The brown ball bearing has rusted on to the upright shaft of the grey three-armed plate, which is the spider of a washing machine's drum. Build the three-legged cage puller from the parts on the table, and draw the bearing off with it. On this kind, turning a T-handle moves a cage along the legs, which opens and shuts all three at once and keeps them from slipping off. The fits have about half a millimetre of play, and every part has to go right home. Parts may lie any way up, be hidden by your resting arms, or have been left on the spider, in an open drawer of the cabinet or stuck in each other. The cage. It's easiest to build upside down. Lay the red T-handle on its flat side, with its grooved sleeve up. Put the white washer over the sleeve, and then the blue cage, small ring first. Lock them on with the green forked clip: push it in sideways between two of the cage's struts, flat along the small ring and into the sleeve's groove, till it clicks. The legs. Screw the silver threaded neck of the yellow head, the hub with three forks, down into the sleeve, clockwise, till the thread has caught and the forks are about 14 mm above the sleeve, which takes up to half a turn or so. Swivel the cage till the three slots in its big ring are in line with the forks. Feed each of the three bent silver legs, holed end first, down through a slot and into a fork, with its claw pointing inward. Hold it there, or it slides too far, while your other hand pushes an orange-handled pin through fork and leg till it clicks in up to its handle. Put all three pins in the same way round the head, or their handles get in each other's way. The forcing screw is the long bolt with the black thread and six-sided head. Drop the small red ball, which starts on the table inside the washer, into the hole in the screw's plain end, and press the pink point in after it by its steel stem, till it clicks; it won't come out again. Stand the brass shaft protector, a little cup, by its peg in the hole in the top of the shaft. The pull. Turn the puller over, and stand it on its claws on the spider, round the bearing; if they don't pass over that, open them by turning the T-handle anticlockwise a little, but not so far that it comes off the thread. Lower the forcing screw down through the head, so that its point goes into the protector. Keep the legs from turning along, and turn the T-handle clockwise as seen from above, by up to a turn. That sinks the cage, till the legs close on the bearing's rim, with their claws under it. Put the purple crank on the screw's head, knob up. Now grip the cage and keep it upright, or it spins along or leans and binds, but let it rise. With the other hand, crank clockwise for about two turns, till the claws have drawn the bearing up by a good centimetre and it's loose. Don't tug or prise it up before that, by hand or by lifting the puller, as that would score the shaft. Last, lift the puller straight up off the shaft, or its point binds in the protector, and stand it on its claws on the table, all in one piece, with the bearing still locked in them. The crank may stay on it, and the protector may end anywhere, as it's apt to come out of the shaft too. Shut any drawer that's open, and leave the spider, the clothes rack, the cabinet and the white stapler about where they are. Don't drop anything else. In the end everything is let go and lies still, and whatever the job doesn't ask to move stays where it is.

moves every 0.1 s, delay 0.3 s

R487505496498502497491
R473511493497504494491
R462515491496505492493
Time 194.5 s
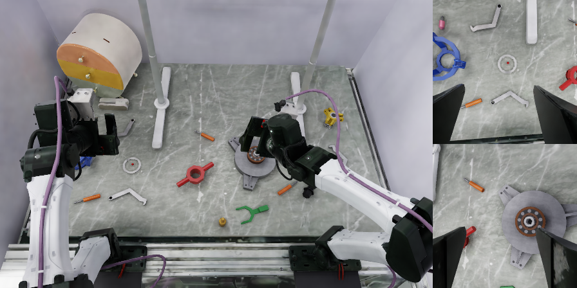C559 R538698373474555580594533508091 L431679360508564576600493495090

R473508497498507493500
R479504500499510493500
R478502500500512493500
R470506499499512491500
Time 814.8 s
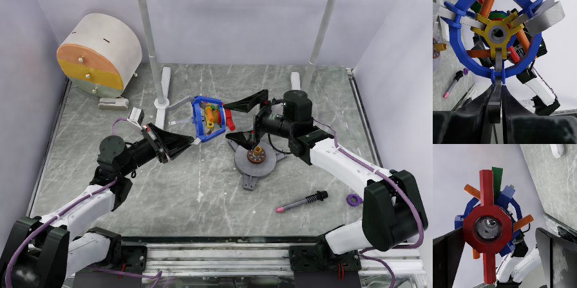C559 R515679377418531548510591459089 L492677360580493560502401486009

R501497505
R501499503
R500498502
R500497501
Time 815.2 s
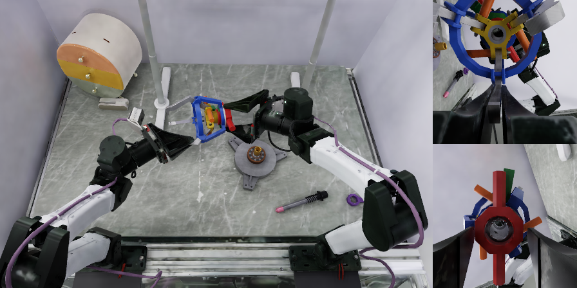C559 R515677379419529551509592461068 L492677360580493560502401487009

R500498500500500500460
R500498500500499500460
R500499500500499500460
R500500499500499500460
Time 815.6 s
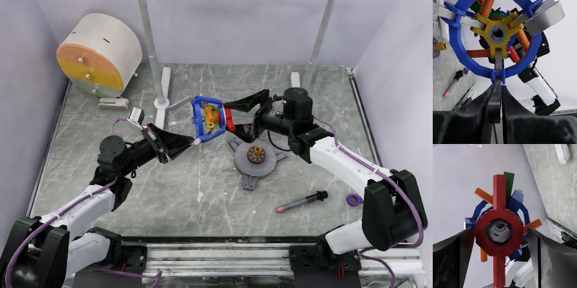C559 R515677379420529552509592461062 L492677360580493560502401487009

R500500499500499500460
hold
hold
hold
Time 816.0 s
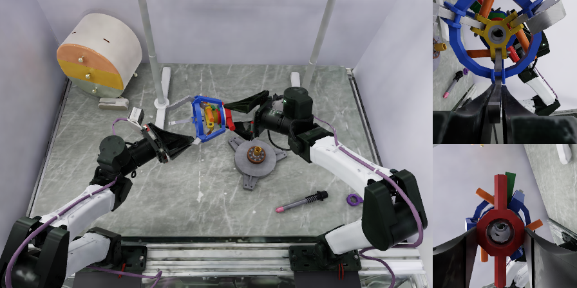C559 R515676380419529552508592461056 L492676360580493560502401486009

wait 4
R499500498
R500501498
hold
hold
R499501498
R499501498
hold
L500501499500500500527
L500501499500500500527
L500502500499500500523
R500493501 L501514501493500502500
R500489502503501502490 L501520503490500503500
R500488502504501503490 L501522502490500503500
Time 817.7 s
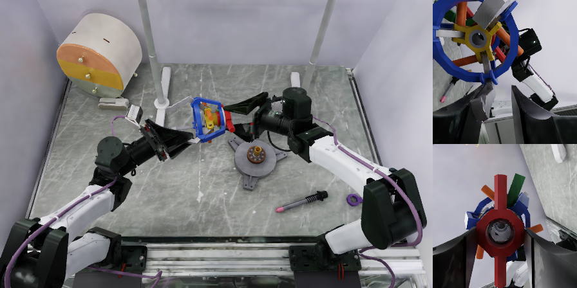C559 R515679379419532550511591459056 L492672360580487559499402479034

R500488502504501503490 L501521503490500503500
R500489502504501503490 L501520502490500503500
R500489502503501503490 L501519502491500502500
R500490501503501502490 L494515497493500502500
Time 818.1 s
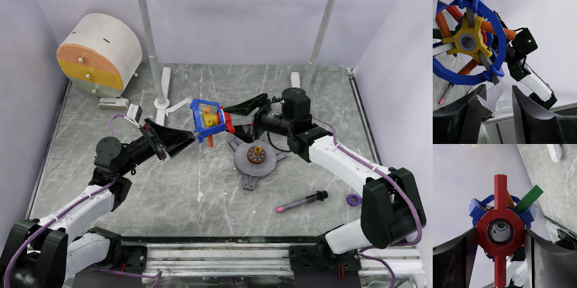C559 R515679379419533549511590458056 L492671359580486559499402478035

R500491501502501502490 L488513492495500501500
R500491501502501502490 L483514487495500501500
R500492501502501502490 L480513483496500501500
R500493500 L483511483497501501500
